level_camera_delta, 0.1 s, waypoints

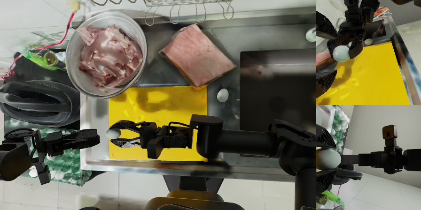R -281 717 -108, -100 8 1, -1 -24 97, 41. L -336 688 -113, 85 52 13, -53 82 20, 61. Camera 1081, -16 99 0, 99 16 0

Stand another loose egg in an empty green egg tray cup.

R500500500500500500494 L535523506500501500501
